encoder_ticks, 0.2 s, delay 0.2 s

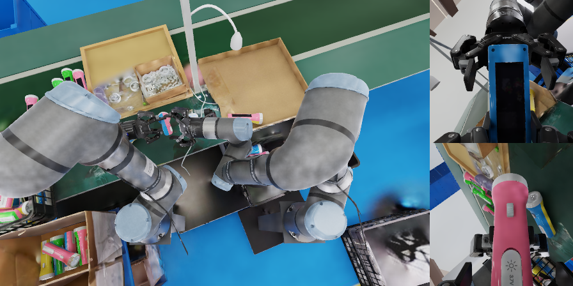R joints -27 -117 -129 46 103 123, 345 224 200, 20 92 -34, -67 -13 -73, 88. L joints -37 -105 -128 -126 41 -133, 370 241 175, 21 -98 -1, -66 -13 -74, 42. Camera -7 39 954, 35 1 -94, -1 -100 -1
1745,720,575,2566,3225,3450,88,1630,852,592,611,2516,537,42

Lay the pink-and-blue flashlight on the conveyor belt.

1745,719,576,2565,3225,3451,48,1630,852,592,611,2516,537,1
